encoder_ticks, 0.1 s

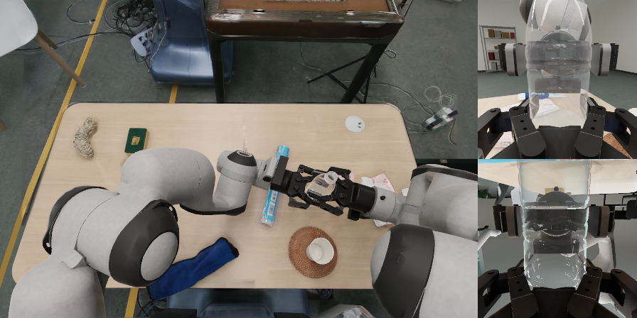R joints 8 30 -37 -134 88 71 -25, 476 -220 189, 30 96 0, -96 30 0, 54. L joints -6 51 -25 -101 -84 109 105, 464 -256 132, -30 -95 0, -95 30 0, 54. Camera 236 -10 891, 40 1 -91, 4 -100 0
2134,2385,1625,523,3053,2855,1760,54,1981,2628,1767,894,1089,3284,3240,54

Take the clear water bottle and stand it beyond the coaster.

2132,2387,1625,524,3051,2854,1759,53,1981,2629,1767,895,1089,3284,3239,54
